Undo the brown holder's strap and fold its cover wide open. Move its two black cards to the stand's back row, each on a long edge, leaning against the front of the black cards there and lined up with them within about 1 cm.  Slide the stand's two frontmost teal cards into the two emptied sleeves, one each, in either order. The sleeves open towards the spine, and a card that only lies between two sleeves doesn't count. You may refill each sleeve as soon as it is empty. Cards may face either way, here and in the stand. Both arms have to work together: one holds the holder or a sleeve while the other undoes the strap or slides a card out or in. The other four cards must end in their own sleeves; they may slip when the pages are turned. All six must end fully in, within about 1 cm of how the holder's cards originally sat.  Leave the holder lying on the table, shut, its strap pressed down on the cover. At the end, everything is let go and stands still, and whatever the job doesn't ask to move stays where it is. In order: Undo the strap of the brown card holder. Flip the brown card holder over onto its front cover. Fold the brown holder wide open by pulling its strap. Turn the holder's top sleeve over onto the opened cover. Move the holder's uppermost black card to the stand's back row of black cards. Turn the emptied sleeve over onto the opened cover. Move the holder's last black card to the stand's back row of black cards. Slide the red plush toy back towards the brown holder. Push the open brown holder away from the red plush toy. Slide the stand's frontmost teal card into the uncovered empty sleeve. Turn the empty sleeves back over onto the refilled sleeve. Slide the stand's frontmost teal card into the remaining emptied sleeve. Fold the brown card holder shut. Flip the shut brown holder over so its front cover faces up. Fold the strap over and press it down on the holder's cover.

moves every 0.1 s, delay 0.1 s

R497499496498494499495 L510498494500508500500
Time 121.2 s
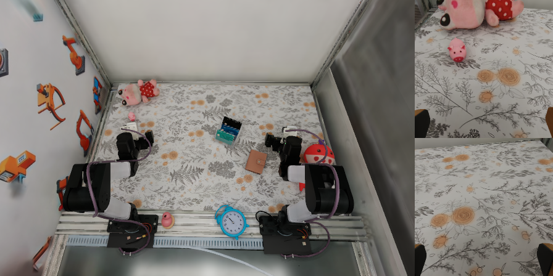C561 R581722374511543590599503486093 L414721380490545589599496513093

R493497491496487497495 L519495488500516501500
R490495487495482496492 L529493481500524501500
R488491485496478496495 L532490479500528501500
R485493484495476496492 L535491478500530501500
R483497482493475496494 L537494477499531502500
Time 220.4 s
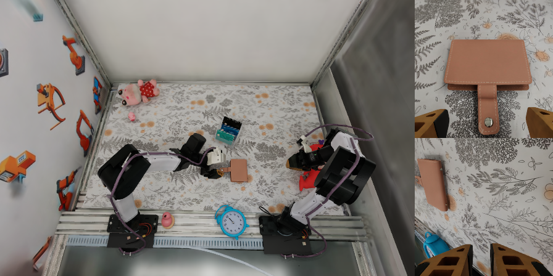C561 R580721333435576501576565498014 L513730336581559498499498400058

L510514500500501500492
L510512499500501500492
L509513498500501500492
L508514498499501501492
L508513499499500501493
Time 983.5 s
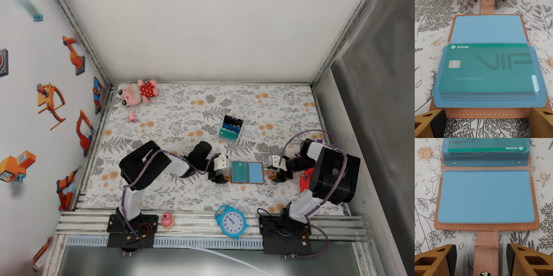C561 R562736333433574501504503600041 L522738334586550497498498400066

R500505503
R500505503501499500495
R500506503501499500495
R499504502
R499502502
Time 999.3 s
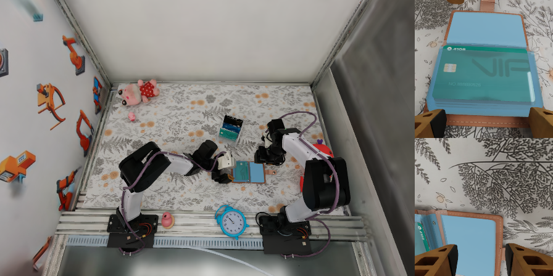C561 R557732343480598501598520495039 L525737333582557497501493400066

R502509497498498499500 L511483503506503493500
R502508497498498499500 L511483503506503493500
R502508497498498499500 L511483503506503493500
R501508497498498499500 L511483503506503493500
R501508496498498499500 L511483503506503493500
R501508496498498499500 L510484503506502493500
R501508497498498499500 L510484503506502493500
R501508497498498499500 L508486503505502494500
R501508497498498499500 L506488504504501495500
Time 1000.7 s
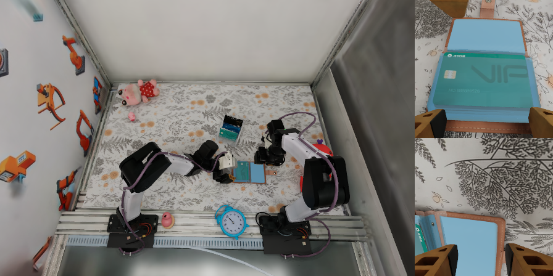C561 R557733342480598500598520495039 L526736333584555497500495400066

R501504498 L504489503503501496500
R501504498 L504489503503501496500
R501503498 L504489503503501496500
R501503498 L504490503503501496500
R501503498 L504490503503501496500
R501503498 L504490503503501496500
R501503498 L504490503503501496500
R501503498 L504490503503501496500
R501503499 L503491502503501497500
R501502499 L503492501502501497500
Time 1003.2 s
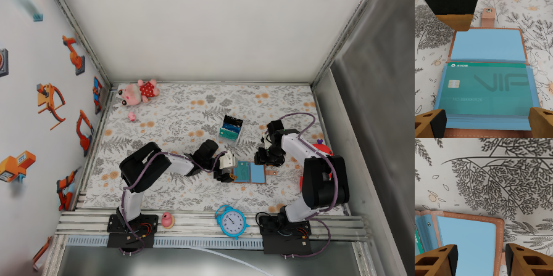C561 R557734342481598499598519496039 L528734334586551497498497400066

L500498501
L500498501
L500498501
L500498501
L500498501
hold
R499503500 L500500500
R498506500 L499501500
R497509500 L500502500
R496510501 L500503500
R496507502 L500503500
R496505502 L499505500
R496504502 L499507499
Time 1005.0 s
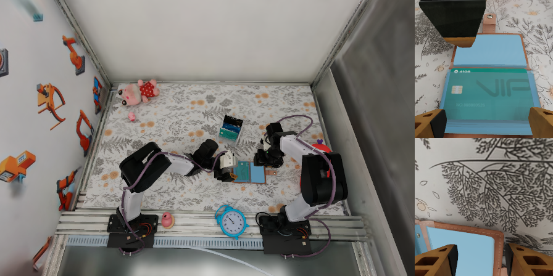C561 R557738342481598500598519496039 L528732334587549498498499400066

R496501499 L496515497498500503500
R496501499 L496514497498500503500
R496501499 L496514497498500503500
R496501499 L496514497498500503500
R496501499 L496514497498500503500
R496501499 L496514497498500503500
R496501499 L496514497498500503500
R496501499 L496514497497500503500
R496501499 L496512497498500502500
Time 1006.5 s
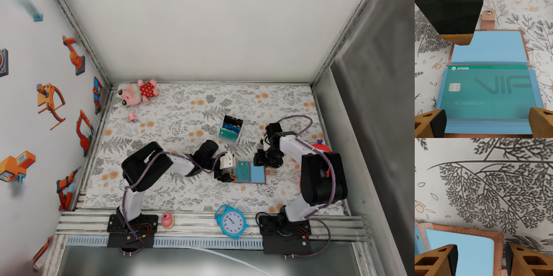C561 R557738342482598500598518495039 L528734334587550497497499400066

R496501498 L496507498498499502500
R496501498 L496507498498499502500
R496501498 L496507497498499502500
R496501498 L496507498498499503500
R496501498 L498504499499500501500
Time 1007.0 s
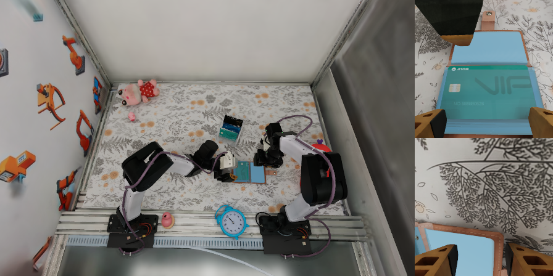C561 R557738342482598500598518495039 L528734334587549498497500400066

R496501498 L500501501500500500500
R496501498
R496501498
R496501498
R496501498
R496501498
R496501498
R496501498
R496501498
R496501498
R496501498
R496501498
R496501498
R496501498
R495501498
R495501498
R494501498
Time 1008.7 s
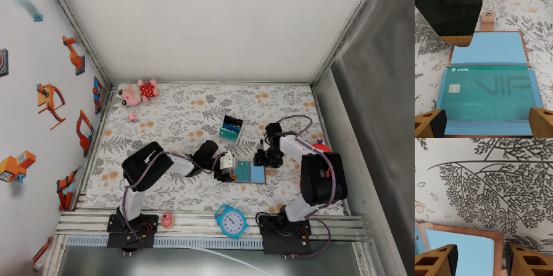C561 R557738342482598500598518495039 L529734334587549497497500400066

R494500498
R494500499
R495501499
R495500499
R495500499
R495500499
R495500499
R495500499
R495500499
R495500499
R495500499
R495500499
R495500499
R495500499
R495500499
R495499499
R495498499
R495497499
R494495499
R494494499
R494491499
R494488499
R493485499
R492481500
R491477500
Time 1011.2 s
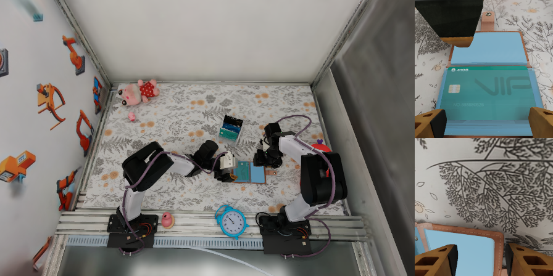C561 R557738342484599499599516495039 L529734334587549497497500400066

R490475500
R489474500
R487473500501500503500
R488476500501499503500
R489480500501499504500
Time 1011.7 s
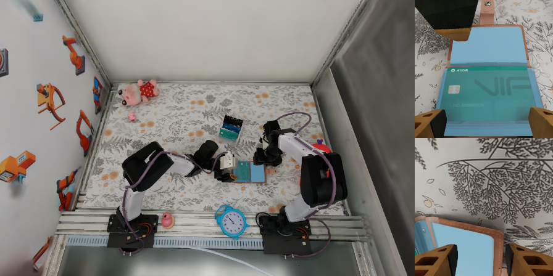C561 R556735342486599498599514495040 L529734334587549497497500400066

R489483499501500504500
R490484499501500505500
R490484499501500505500
R490484499501500505500
R490484499501500505500
R490484499501500505500
R490484499501500505500
R490484499501500505500
R490486499501499504500
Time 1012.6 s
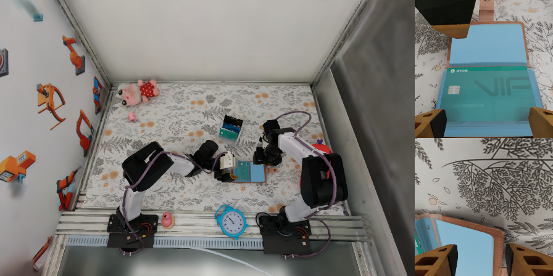C561 R556733342486599499599514495040 L529734334587549497497500400066

R492490500500499504500
R493496500500500503500
R495499500
R495500500
R495500500
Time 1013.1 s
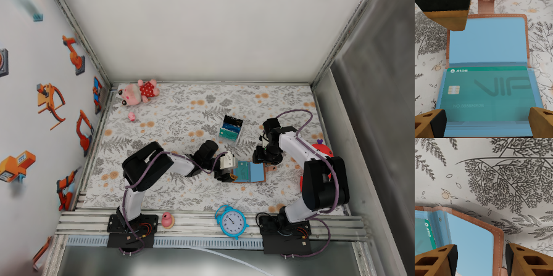C561 R555730342485599500599515495040 L529734334587549497497500400066

R495500500
R495500500
R495500500
R496500500
R496500500
R496500500
R496500500
R496500500
R494497500500499503500
R493495500500499504500
R492491500500499506500
R490489500500499507500
R489487501500499508500
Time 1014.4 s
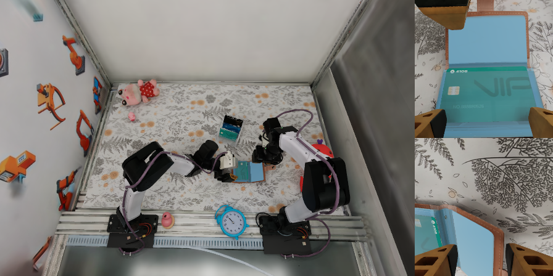C561 R554729342482598500598518495040 L529734334587549497497500400066

R488485501500499509500
R485483501500499511500
R483482501500499512500
R483484501500500512500
R485486501500500511500
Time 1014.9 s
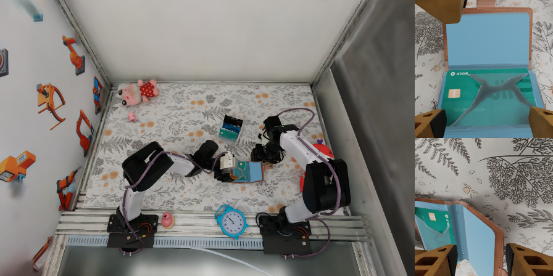C561 R551726342476597499597524495040 L529734334587549497496500400066

R485487501501500511500
R484487502501500511500
R484487502501500510500
R486489502500500509500
R488491502500500508500
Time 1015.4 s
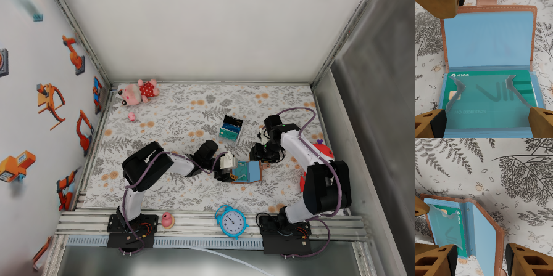C561 R549724342471596500596529495040 L529734334587549497496500400066

R490493502500500506500
R492495501501500505500
R493495501501500505500
R493496501501500504500
R494496501500500504500
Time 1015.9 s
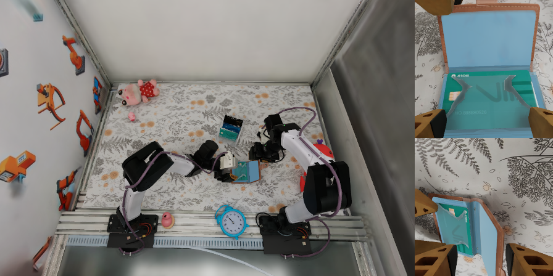C561 R548723342469595500595531495040 L529734334587549497496500400066

R495497501500500504500
R495497501500500503500
R495497501500499503500
R495497501500500503500
R496497501
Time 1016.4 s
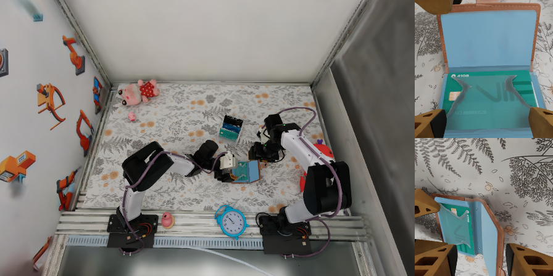C561 R547723342468595500595532495040 L529734334587549497496500400066

R496498501
R496498501
R497498501
R497498501
R497498501
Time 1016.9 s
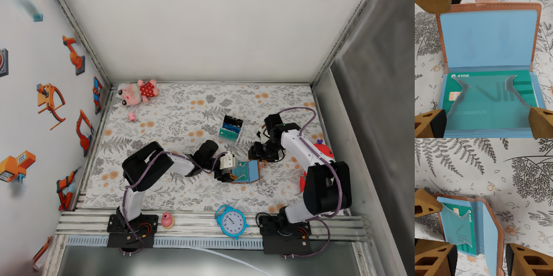C561 R547722343467594500594533495040 L529734334587549497496500400066

R498499501
R498499501
hold
hold
hold
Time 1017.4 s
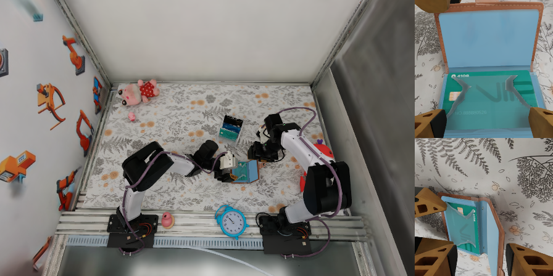C561 R545722342463593499593537496040 L529734334587549497497500400066

R506501503
R508502503501501496500
R508502503501501496500
R507504505501501496500
R506506506501501495500
R505507507501501495500
R505509508501501494500
R504510509502500493493
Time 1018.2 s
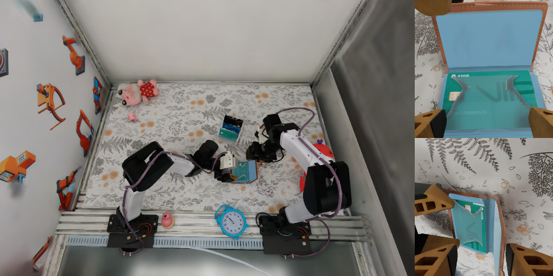C561 R544721342463593499593537496040 L529734334587549497497500400066

R503511510502500493493
R503512511502501492493
R504513512501501491500
R505512512502502490500
R506510512502502490500
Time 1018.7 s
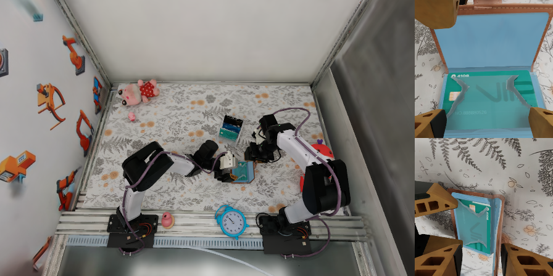C561 R541723341464593497593536496032 L529734334587549497497500400066

R506509512503502491500
R506509512503502491500
R505510512502501491495
R505510512502501491495
R507509512502501491500
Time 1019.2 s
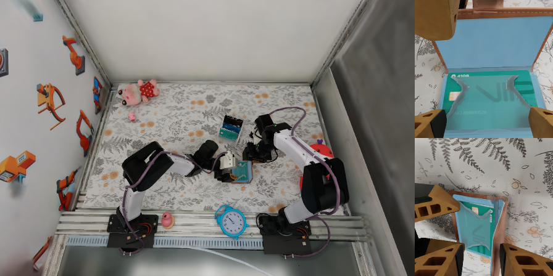C561 R539723342467594497594533496028 L529734334587549497497500400066

R509509511503501492500
R509508511503501493500
R509508511503501493500
R509508510502501493500
R509508510502501493500
R509508511503501493500
R509508511503501493500
R509508511503501493500
R509508510502501493500
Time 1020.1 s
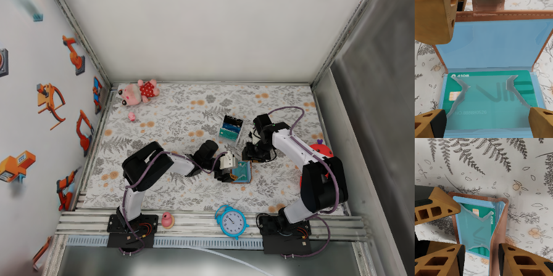C561 R539723342468595497595532495028 L529734334587549497497500400066

R509508510502501493500
R509508510503501493500
R508508511503501493500
R508508511503501494500
R509508510502500494500
R509508511503500494500
R509508511503500494500
R509508511503500494500
R509508510502500494500
R509508510502500494500
R508507510502501494500
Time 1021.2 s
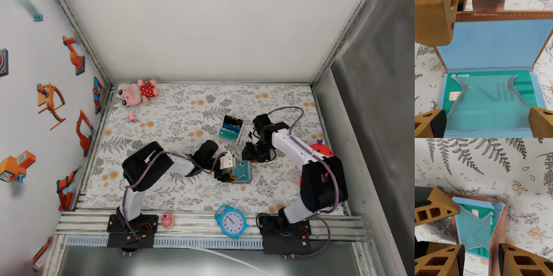C561 R539724342469595497595531495028 L529734334587549497497500400066

R508505509503501495500
R508505509503500495500
R508505508502500495500
R508505508502500495500
R508505508502501495500
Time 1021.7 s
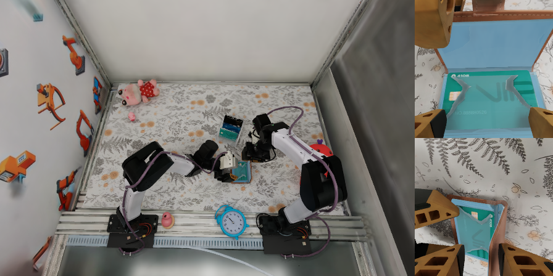C561 R539724343469595497595531495028 L529734334587549497497500400066

R508505508502501495500
R508505508502501495500
R508505507502500495500
R508505507502500495500
R508505507502500495500
R508505507502501495500
R508505507502501495500
R507505507502500496500
R506504506501500496500
R506504505501500496500
R505504505501500497500
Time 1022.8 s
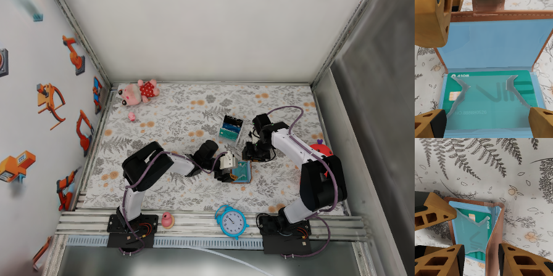C561 R540724343471596498596529495028 L529734334587549497497500400066

R505504505501500497500
R505504505501500497500
R505504504501500497500
R505504505501500497500
R505504504501500497500
R505504504501500497500
R505503504501500497500
R505504504501500497500
R508503504501500498510
R511502503501500498510
R513501502501500499518
R515501501501500499512
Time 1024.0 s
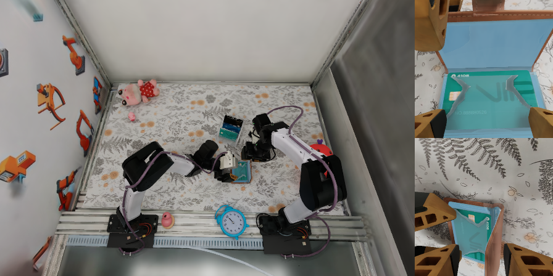C561 R540724343471596498596529496042 L529734334587549497497500400066

R514501502501500499507
R513500500501500500512
R513500498501499500512
R512500497501499500507
R509500495
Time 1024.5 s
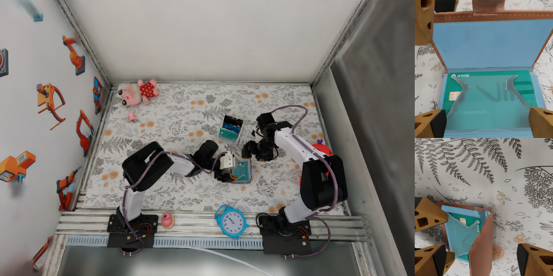C561 R544724345471596500596529495059 L529734334587549497497500400066

R506500494
R506500494
R506500494
R506500494
R506500494
R506500494
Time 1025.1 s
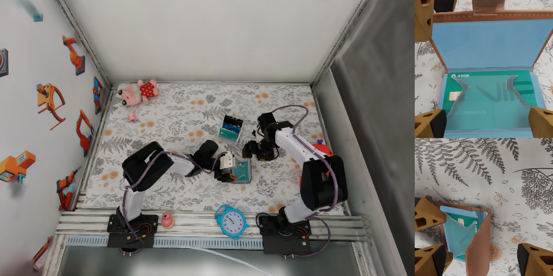C561 R544724345471596500596529496059 L529734334587549497497500400066

R505500495
R503500497
R501500498
R501501498
R501501498
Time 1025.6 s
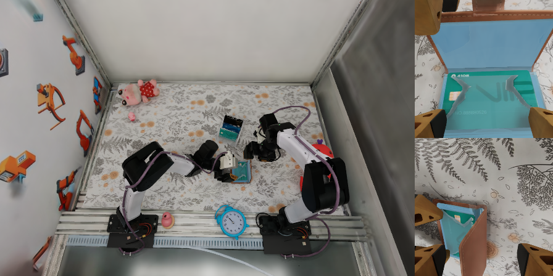C561 R545724344471596500596529497059 L529734334587549497497500400066

R501501498
R501501498
R501501498
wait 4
R502500499
R505500499
R507500498
R508500498
R508499498
R508499498
R508499498
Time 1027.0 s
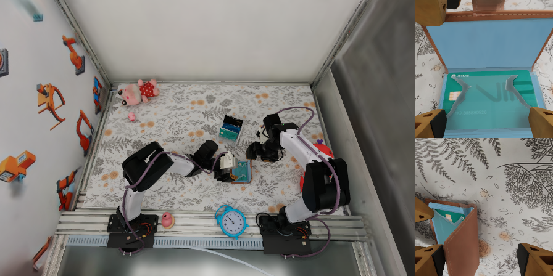C561 R549724344471596500596529496059 L529734334587549497497500400066

R507500497
R507501498
R507502498
R506502498
R506503498
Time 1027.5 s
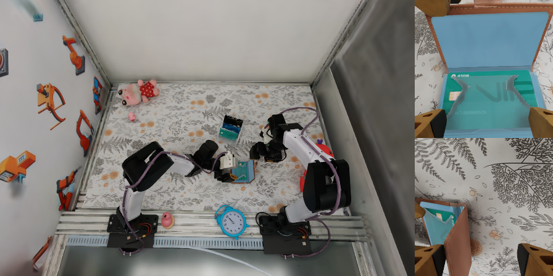C561 R552725344471596500596529496059 L529734334587549497497500400066

R506503498
R505502499
R503501500
hold
hold
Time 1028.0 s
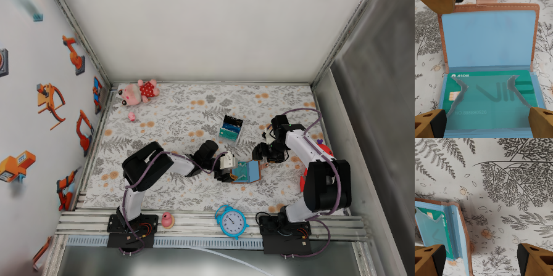C561 R555726343471596500596529496059 L529734334587549497497500400066

hold
hold
hold
hold
hold
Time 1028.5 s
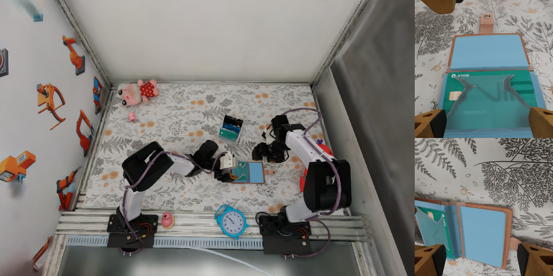C561 R554726343471596500596529497059 L529734334587549497497500400066

R501505499499500499496
R502510499499500497500
R503514498500501495492
R503517500500501493494
R504517503501501492491
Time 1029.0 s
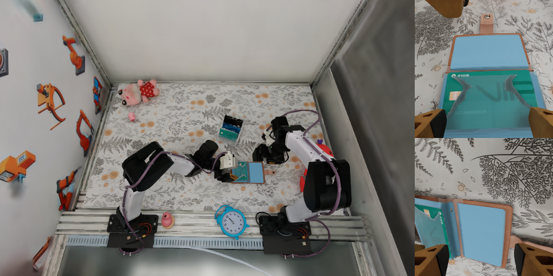C561 R555728341471596498596529496052 L529734334587549497497500400066

R504515506502501492494
R504515506502501492500
R504516505501501492494
R504517505501501492494
R504518504501501492500
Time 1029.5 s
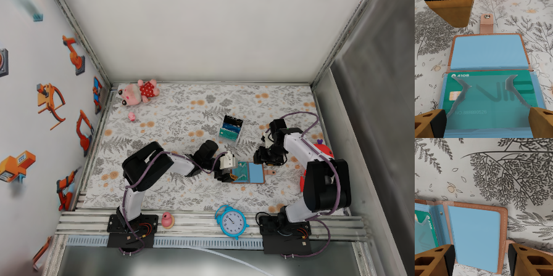C561 R555731341475597499597525496041 L529734334587549497497500400066

R504515504501501493500
R503512505501501494500
R503509506501501494500
R502509506500501495500
R502508505500501495500
